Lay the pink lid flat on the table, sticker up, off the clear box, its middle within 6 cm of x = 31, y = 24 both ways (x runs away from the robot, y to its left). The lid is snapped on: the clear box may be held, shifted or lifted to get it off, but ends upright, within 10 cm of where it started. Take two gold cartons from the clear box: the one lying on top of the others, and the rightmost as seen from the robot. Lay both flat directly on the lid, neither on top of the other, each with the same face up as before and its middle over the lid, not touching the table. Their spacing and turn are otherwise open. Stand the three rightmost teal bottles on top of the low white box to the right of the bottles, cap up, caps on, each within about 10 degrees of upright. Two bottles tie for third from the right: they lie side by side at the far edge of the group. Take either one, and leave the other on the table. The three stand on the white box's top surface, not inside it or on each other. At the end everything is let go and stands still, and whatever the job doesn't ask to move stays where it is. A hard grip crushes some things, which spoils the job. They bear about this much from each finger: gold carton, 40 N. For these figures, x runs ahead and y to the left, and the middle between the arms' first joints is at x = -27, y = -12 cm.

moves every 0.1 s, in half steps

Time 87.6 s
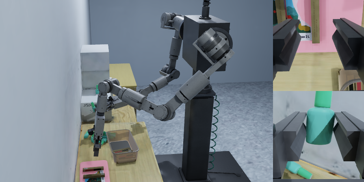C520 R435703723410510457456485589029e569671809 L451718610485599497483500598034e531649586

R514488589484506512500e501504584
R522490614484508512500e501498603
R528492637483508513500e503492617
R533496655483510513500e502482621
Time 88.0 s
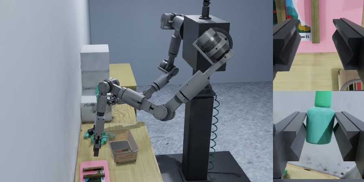C520 R440700747408496462462493592029e569671830 L451718610485599497483500598034e531649586

R535500664486512510500e503474619
R535500662487512507500e503470611
R531500647491510504500e503468594
R525500615495508503500e502472572
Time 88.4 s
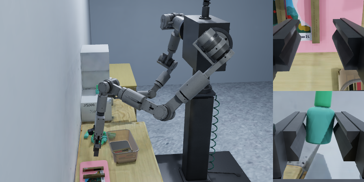C520 R446700779405489470470499595029e569665850 L451718610485599497483500598034e531649586

R516500570499506502500e500482541
R507500527e500494516
R501500506
hold
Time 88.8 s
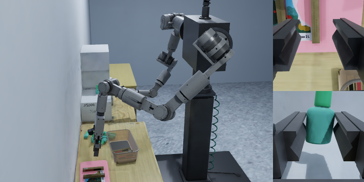C520 R448700785405488472472500596029e569663855 L451718610485599497483500598034e531649586

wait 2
R500508500
R500514500
R500520500
R500522498
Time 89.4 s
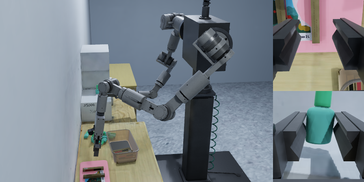C520 R448703786405488472472500596029e569664854 L451718610485599497483500598034e531649586

R500518498
R501514498
R502512500
R500508500
